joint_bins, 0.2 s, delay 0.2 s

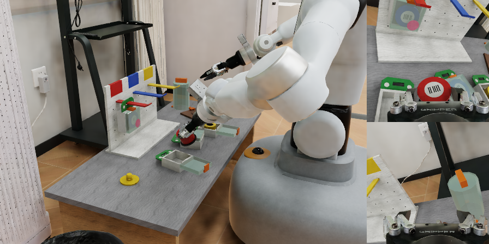R joints -49 8 -23 114 98 5 12, 510 -296 438, 82 29 -49, 11 -92 -37, 80. L joints 46 -19 30 -121 -88 9 -20, 418 127 374, 60 -49 -63, -30 -87 38, 59. Camera -23 1165 877, 36 -85 -38, -92 -39 0

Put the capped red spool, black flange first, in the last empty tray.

134 131 128 118 102 120 129 204 122 129 133 127 155 147 123 114
